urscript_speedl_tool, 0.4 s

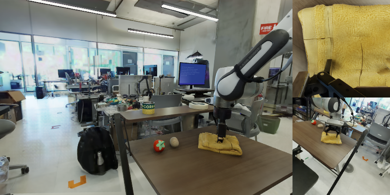R 360 309 658, 1 100 2, -41 2 -91, 89. Camera 332, 0 16 99, 100 -2 0

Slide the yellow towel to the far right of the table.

speedl(in_tool([0.008, -0.042, 0.001, 0.00, 0.00, 0.00]), a=5)
rq_move(0)
